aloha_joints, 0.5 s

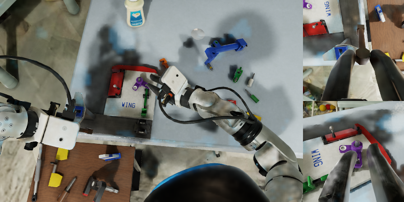R joints -37 -39 24 -5 40 30 7, 367 -58 69, 72 57 -39, 63 -78 1, 22. L joints -117 82 -104 10 -33 -23 -72, 286 164 170, 5 -35 -94, -80 54 -25, 17. Camera 111 33 661, 33 -11 -94, -32 -95 0
[-2.046, 1.435, -1.817, 0.172, -0.585, -0.408, -1.261, 0.21, -0.653, -0.675, 0.420, -0.080, 0.697, 0.520, 0.116, 0.28]

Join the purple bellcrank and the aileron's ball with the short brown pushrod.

[-1.909, 1.321, -1.746, 0.429, -1.098, -0.243, -1.267, 0.00, -0.679, -0.736, 0.493, -0.143, 0.589, 0.412, 0.215, 0.27]
